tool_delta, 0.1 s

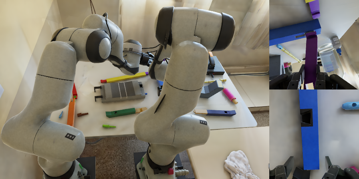R 261 901 758, 0 100 0, 98 0 18, 67. L 212 799 959, 83 48 29, -19 -25 95, 26. Camera 922, 5 74 67, 100 -7 0

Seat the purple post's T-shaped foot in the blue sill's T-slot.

R505505507501500497499 L500500500500500500474
